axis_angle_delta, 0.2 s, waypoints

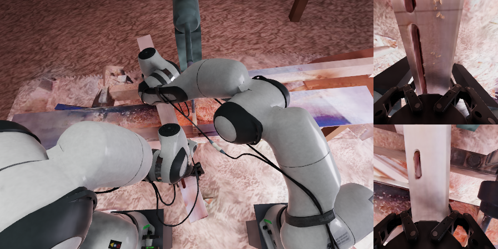R 585 171 22, 1 0 -100, 25 -97 0, 89. L 177 62 19, -27 -8 -96, 26 -97 1, 90. Camera 3 -1 910, 45 6 -89, -4 -100 -9

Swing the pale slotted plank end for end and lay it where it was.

right position: 0.4 0.2 -0.1; rotation: -0.06 -0.19 -0.98 0.4; gripper: 8.6
left position: 0.1 0.0 0.0; rotation: -0.02 0.90 -0.44 0.4; gripper: 8.6
